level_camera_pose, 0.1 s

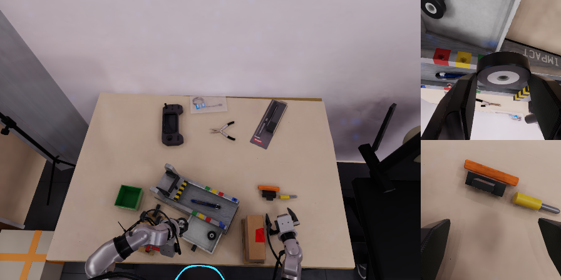R 260 1058 255, -13 41 90, 96 -17 22, 82. L -112 980 200, 28 87 40, -95 19 26, 45. Camera 1099, 0 88 48, 100 1 0
R565764314487541590596483522082 L472745300528587540405519526045

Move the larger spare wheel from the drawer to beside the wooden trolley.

L466737302537585537407535512000
